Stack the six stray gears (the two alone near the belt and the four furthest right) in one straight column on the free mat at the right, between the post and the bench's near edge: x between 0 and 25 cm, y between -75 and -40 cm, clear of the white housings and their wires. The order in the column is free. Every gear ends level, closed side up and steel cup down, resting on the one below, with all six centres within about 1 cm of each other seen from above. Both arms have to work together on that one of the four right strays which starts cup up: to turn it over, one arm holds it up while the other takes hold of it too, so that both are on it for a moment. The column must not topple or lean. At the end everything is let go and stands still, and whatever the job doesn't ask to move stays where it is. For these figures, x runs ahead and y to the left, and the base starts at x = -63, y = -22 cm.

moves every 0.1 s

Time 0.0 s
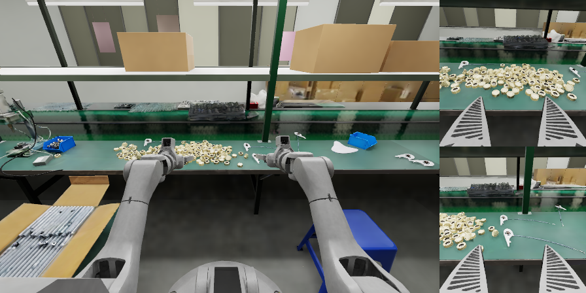C527 R562611445499543590600501500119e553593288 L451614445502543590600498499119e439593287 E500527

R499501495500500500491 B500500502 E501499
R498501489500499500491
R495504475499496500486
R491507464498494499491
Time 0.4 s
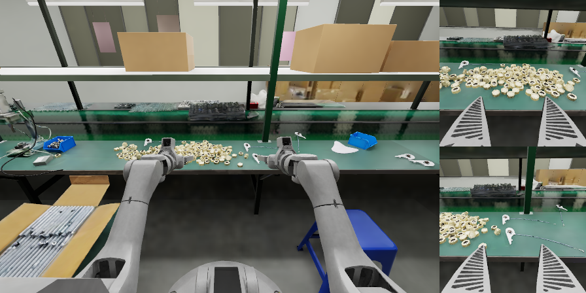C527 R561610439497543590600500503102e555595283 L451614445502543590600498499119e438593287 E500527

R489510451496491498486
R487511443496489498491
R489511440496489498486
R489512439496489498491
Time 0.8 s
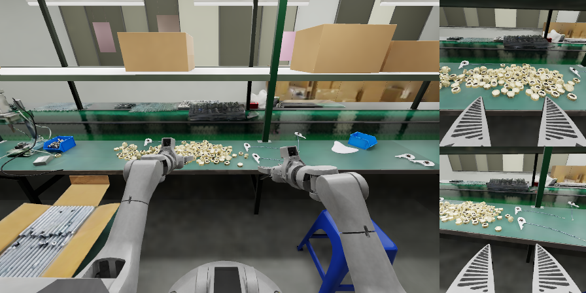C527 R555613418484547587598499518082e563601269 L451614445502543590600498499119e438593287 E500527

R490511439496488498487
R489511439496488498492
R490511439496489498486
R489511439495489498491
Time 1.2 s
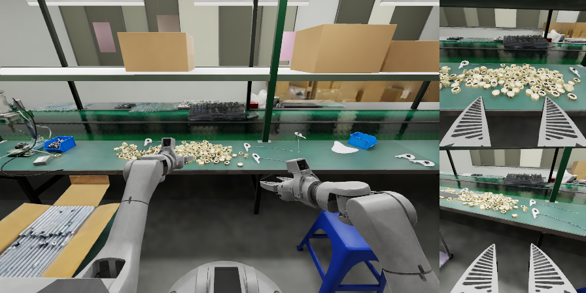C527 R551615395471551581594498534063e573602253 L451614445502543590600498499119e438593287 E500527

R490511446496490498486
R491509453497491498491
R493506468498495499486
R496504479499498499491
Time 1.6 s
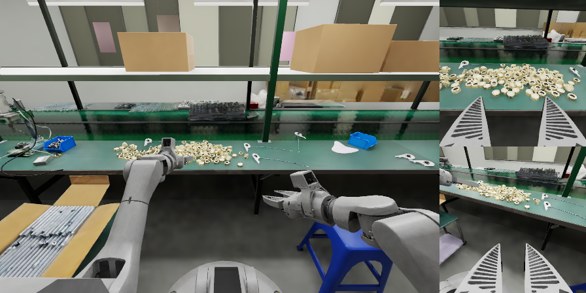C527 R547618379465554576590498543044e580601241 L451614445502543590600498499119e438593287 E500527

R498502490
R500501496
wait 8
B505500500
B510499500
B515499500
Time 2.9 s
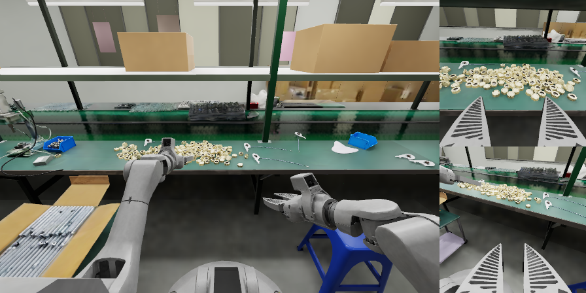C527 R547618378465554576590497543041e580601239 L451614445502543590600498499119e438593287 E500527

B519499500
B522498500
B522498501
B523498501
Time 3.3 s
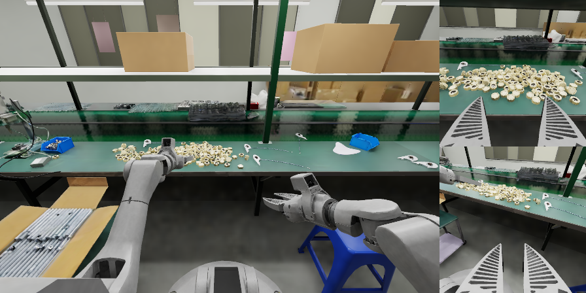C527 R545618376465554576590497543041e577601237 L449614444503543590600498498119e436593286 E500527

B523497500
B523497500
B523496501
B523496501
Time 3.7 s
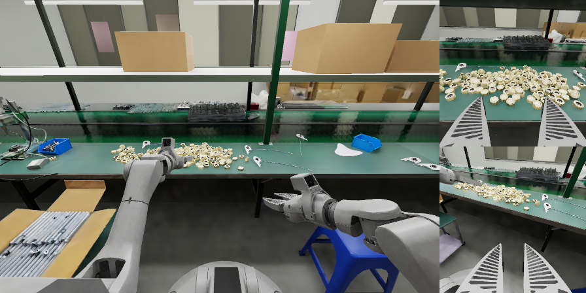C527 R548618375465554576590497543041e580601236 L452614443503543590600498498119e439593285 E500527

B522496500
B522496500
B522497501
B522497501
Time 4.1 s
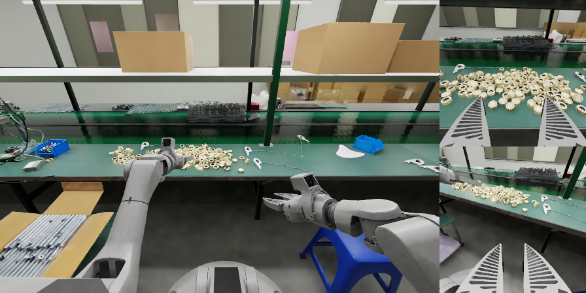C527 R545616377465554576590497543041e577599238 L448612444502543590600498499119e436591287 E500527

B523497500
B523496500
B523496501
B523496501
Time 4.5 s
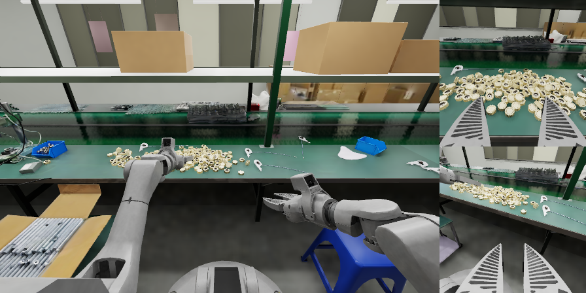C527 R547618375466554577590497543041e578601235 L451614443503543590600498498119e437593285 E500527

B523496500
B523496500
B522497501
B522497501
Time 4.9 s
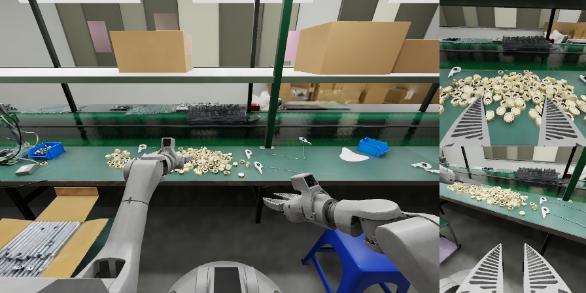C527 R547618377465554576590497544041e580601238 L450614444502543590600498499119e439593286 E500527

B522497500
B522496500
B523496501
B523496501
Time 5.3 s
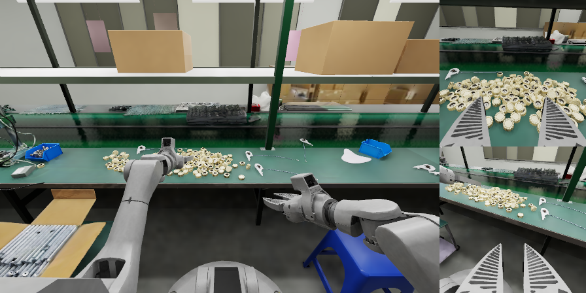C527 R545618376465554576590497543041e578601237 L449614443502543590600498498119e437593286 E500527

B523496500
B523496500
B523497501
B523497501
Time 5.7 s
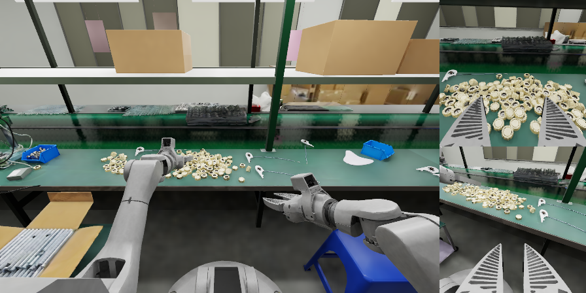C528 R549618375465554576590497544041e582601236 L452614442502543590600498499119e441593284 E500527

B523497500
B523496500
B522496501
B522496501
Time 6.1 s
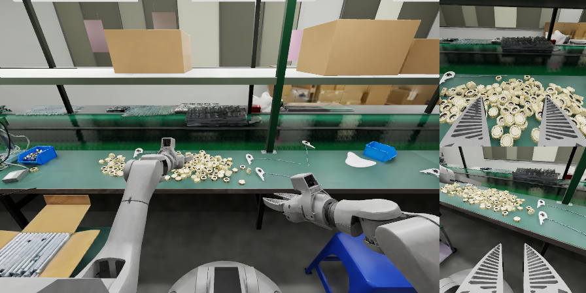C528 R546619374465554576590497543041e578602235 L450615442503543590600498498119e437594285 E500527

B522496501
B522496500
B523496500
B523497500
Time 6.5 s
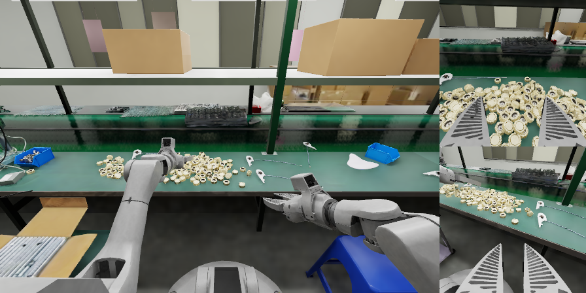C528 R546616375465554576590497543041e578598236 L450611443503543590600498498119e437590285 E500527

B523497500
B523497501
B523496501
B523496501
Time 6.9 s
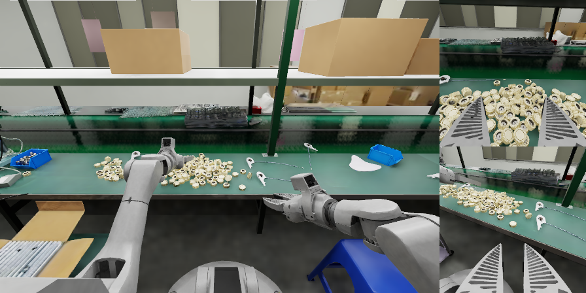C527 R547618377465554576590497544041e580601238 L451614444502543590600498499119e439593286 E500527

B522496500
B522496500
B522496501
B522497501
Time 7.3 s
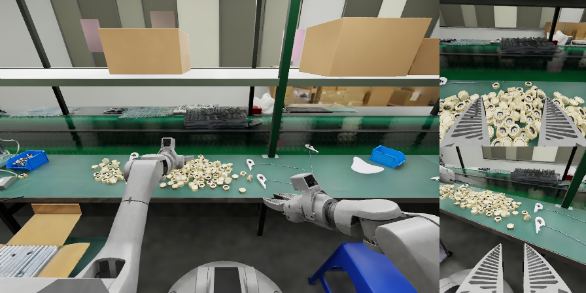C527 R544619373464554576590497544041e577601234 L448614440502543590600498499119e436593282 E500527

B523497500
B523497500
B523496501
B523496501
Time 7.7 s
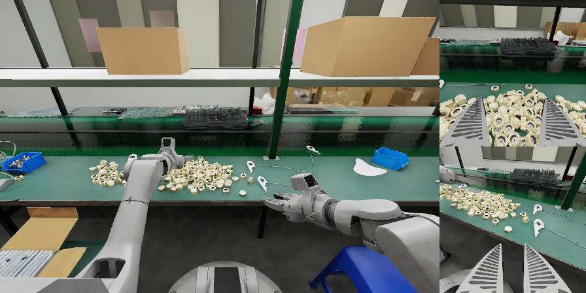C526 R551617380465554576590497544041e584600241 L454613447502543590600498499119e443592289 E500527

B523496500
B523496500
B523496500
B522497501
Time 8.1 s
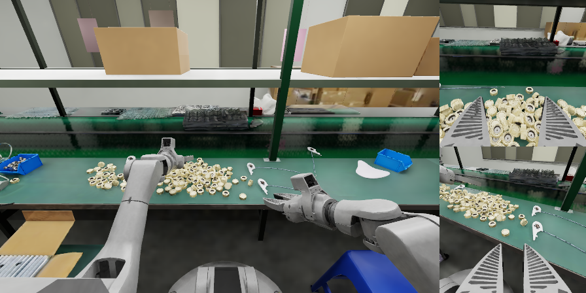C528 R548622374464554576589497545041e583604236 L451618440501543590600498500119e441597282 E500527

B522497501
B522497500
B522496500
B523496501
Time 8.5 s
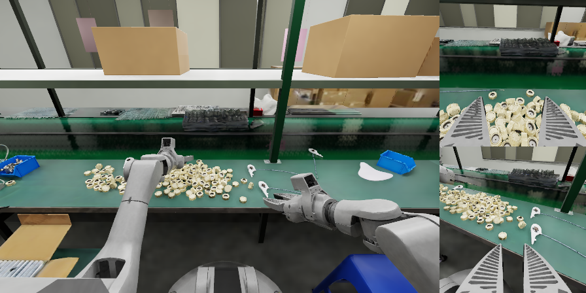C527 R547619378465554576590497543041e579602239 L450615446502543590600498499119e438594288 E500527

B523496501
B523496500
B523496500
B523496501
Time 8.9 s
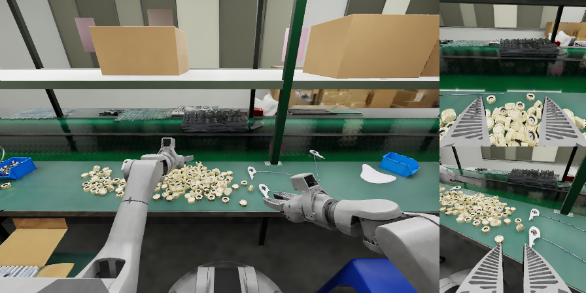C528 R550617380464554576590497544041e584600241 L453613446501543590600498500119e442592288 E500527

B523497501
B523497500
B522497500
B522496501
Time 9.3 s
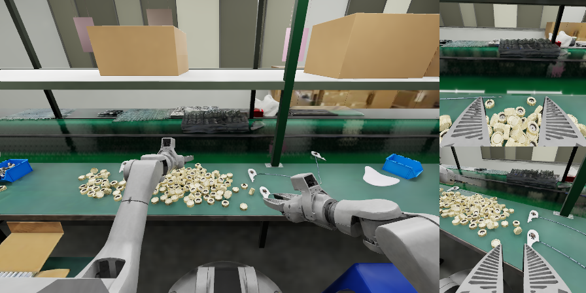C527 R546617374465554576590497543041e578600234 L450613441502543590600498499119e437592283 E500527

B522496501
B522496500
B523496500
B523496501
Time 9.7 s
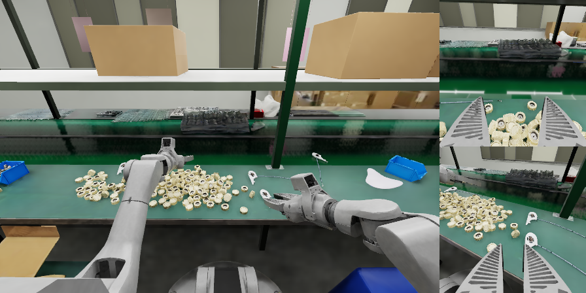C527 R546617375466554577590497543041e578600235 L450613443503543590600498498119e437592285 E500527

B523496501
B523497500
B523497500
B523497500
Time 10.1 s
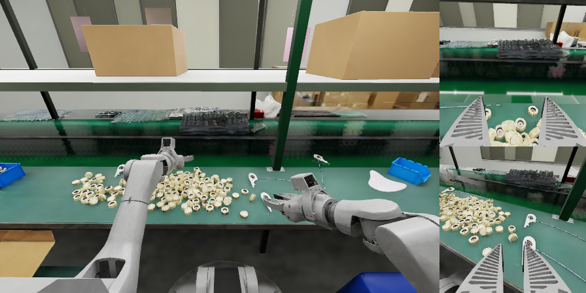C527 R548617374465554576590497544041e580600235 L451613441502543590600498499119e439592284 E500527

B523496501
B522496501
B522496501
B522496500
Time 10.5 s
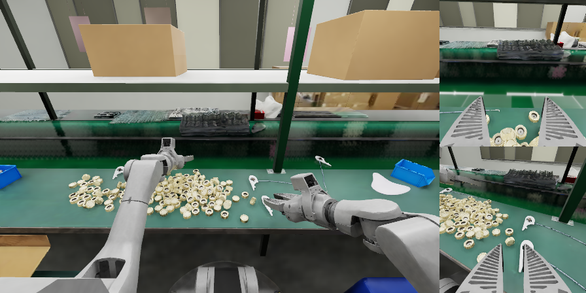C527 R547619374465554576590497543041e579602235 L451615442502543590600498499119e438594284 E500527

B522496500
B523497500
B518497500
B513497501
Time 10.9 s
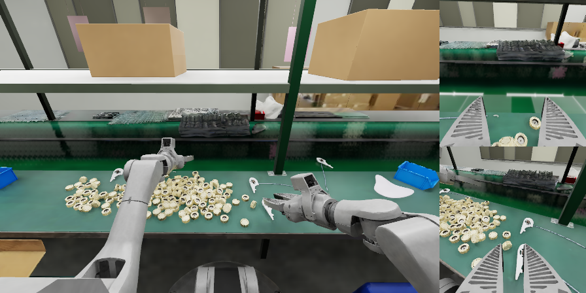C527 R546616377464554576590497544041e580599238 L450612444502543590600498499119e438591286 E500527

B508498500
B505498500
hold
hold
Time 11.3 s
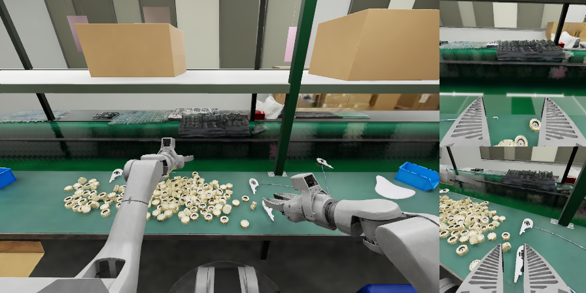C527 R546617375465554576590497543041e578599236 L449612443502543590600498499119e437592285 E500527

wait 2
R501503502499496500500
R501506503498493500500
R502509506497487498500
R501510507496481497500
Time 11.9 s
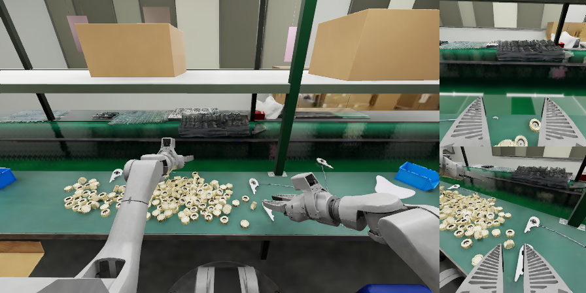C527 R545620376455557568583499556041e587597242 L449612443502543590600498499119e437592285 E500527

R503511510495479496500
R504511511495480496500
R498512512496483497500
R496513513497486498500
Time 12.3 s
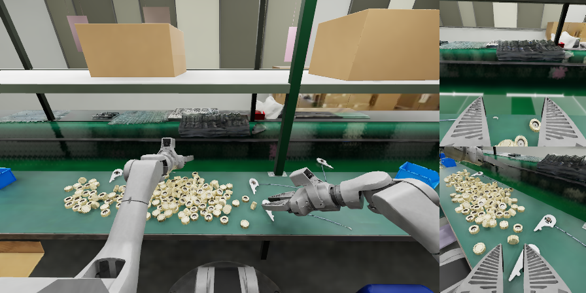C527 R544626378441564550565501576041e601590256 L449612443502543590600498499119e437592285 E500527

R494511512499492499500
R495508512
R496505506
R499501504
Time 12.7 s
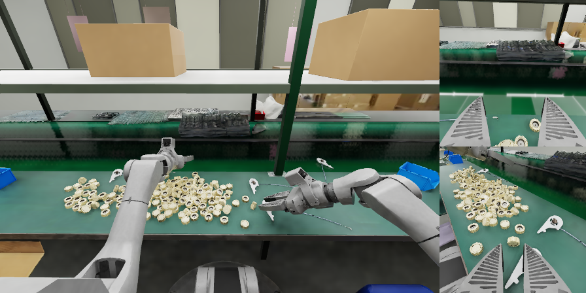C527 R542629381439564547562501579041e602589261 L449612443502543590600498499119e437592285 E500527

R500500502
hold
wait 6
R498504502
R496507504
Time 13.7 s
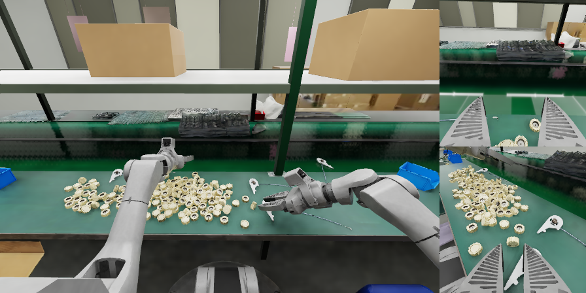C527 R541630382440564547562501579041e601590261 L449612443502543590600498499119e437592285 E500527

R491512508
R487516511
R488514510
R491510509
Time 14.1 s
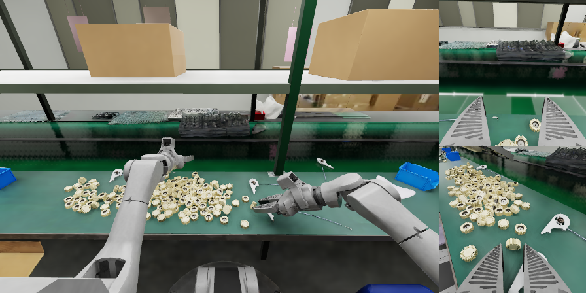C527 R537636385440565547562501579041e598591263 L449612443502543590600498499119e437592285 E500527

R493507507
R495506505
R497503503500501500460
R499500501500501500460
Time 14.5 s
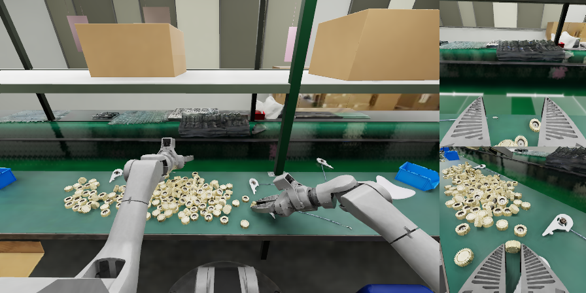C527 R535638387440564547562500578029e596592264 L449612443502543590600498499119e437592285 E500527

R500500500500500500472
R500500499500500500472
R500500499500500500472
R500493499
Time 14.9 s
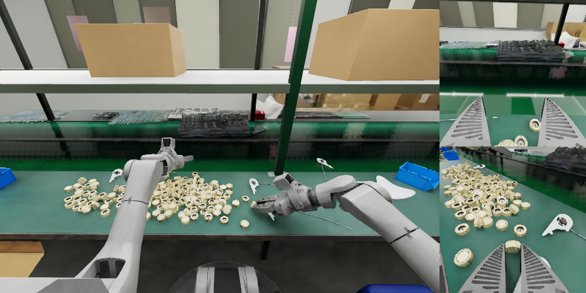C527 R535638387440564547562500578029e596592265 L449612443502543590600498499119e437592285 E500527

R500487499
R502480500502495496490
R504476501504491492490
R507480504506488487490
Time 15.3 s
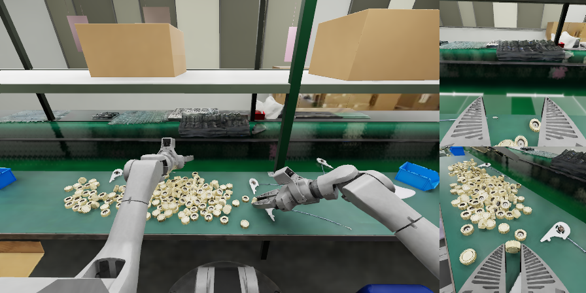C527 R536632387441568544555494583029e600588268 L449612443502543590600498499119e437592285 E500527

R509485504508486485490
R510486506509485485490
R511487506508485485490
R511488506508485485490
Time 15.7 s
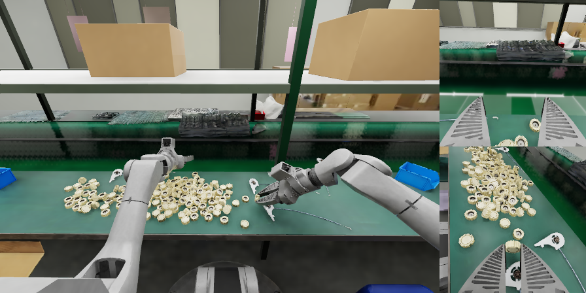C527 R539629388447575540534475591029e608581274 L449612443502543590600498499119e437592285 E500527

R513489507508485486490
R513491507508486486490
R513492507508486485490
R512492506507485485490
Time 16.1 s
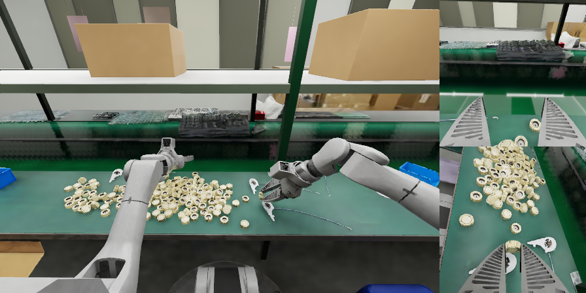C527 R543627389454580538511462592029e612575278 L449612443502543590600498499119e437592285 E500527

R512491507507485486490e513477513
R513492508508486486490e513477511
R516490510509486485490
R514491508508485485490
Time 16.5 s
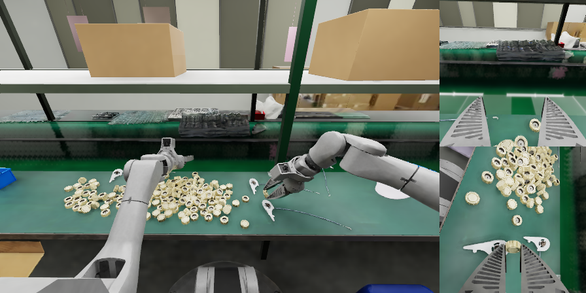C527 R548626391464585538484454587029e615568283 L449612443502543590600498499119e437592285 E500527

R511493506507485486490
R512495507508485486490
R512496506508485485490e508483506
R512497505507486485490e508482506
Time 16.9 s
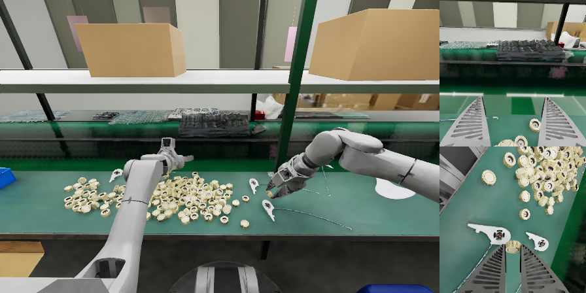C527 R552627392473588539456452576029e617563285 L449612443502543590600498499119e437592285 E500527

R513490509508486486490
R511492508508485486490
R511497505507485486490
R511498504507485486490
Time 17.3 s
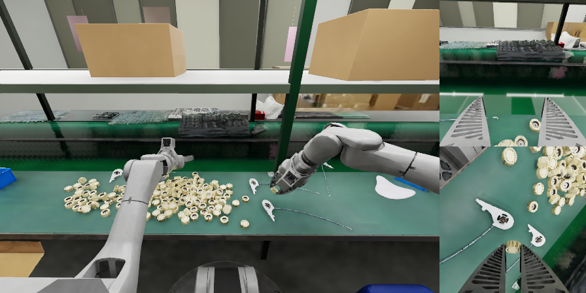C527 R558625396484587546430457558029e619559287 L449612443502543590600498499119e437592285 E500527

R511498504507485485490
R509498504507485485490
R509499503507485486490e505490500
R509500503507485486490e506490499
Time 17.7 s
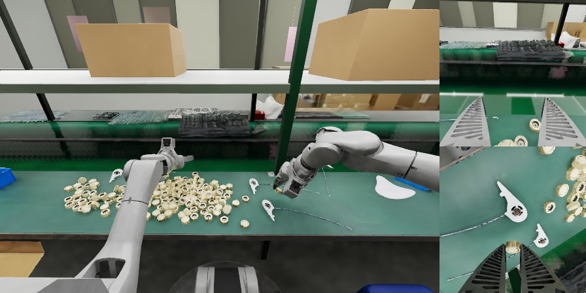C527 R562626397491586551414467540029e620557286 L449612443502543590600498499119e437592285 E500527

R511496506507485486490
R510498505507485486490
R510501504507485486490
R509503502506485485490
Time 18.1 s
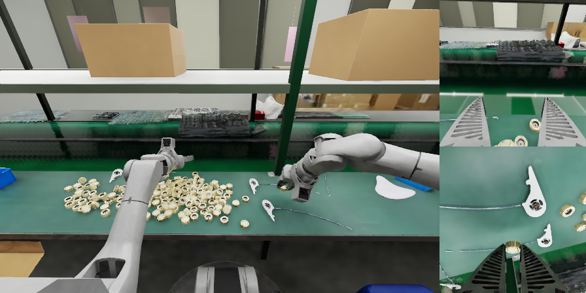C527 R567626400498580559402486515029e622555285 L449612443502543590600498499119e437592285 E500527

R509504502506485485490
R507511502505488489490
R507519501503492493490
R504522498501496497490
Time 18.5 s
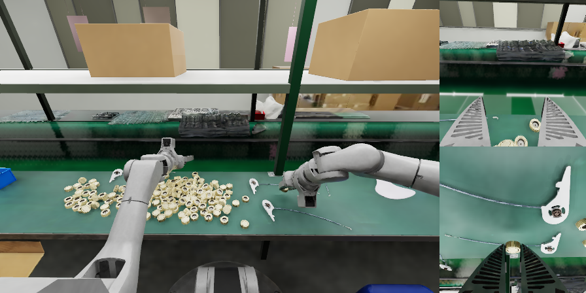C527 R570629402499576565400499500029e622555283 L449612443502543590600498499119e437592285 E500527

R502521497
R500512497
R500505498
hold
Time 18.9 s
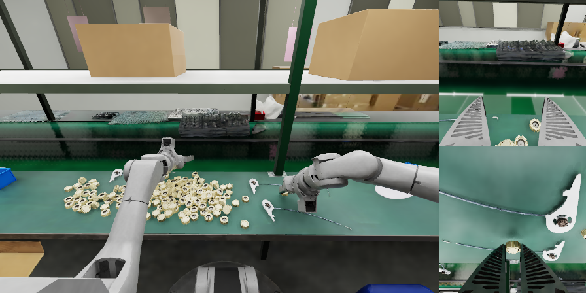C527 R571633402499576565400500499029e622557282 L449612443502543590600498499119e437592285 E500527

hold
hold
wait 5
R500505499499500499490
R500510499
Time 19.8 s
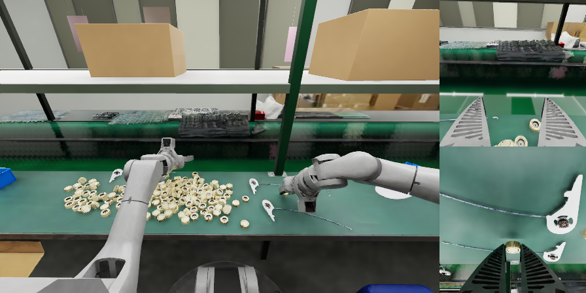C527 R571635402500576564400500500029e622557282 L449612443502543590600498499119e437592285 E500527

R499514498498500499490
R499516498
R499512499
R499509498
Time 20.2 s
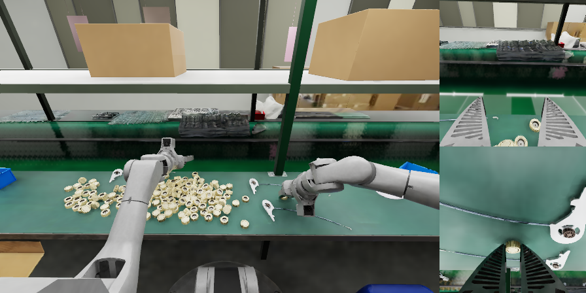C527 R571639401500577563400501500029e621559283 L449612443502543590600498499119e437592285 E500527

R499505499500500500516
R499503499500500500516
R499502500500500500515
hold
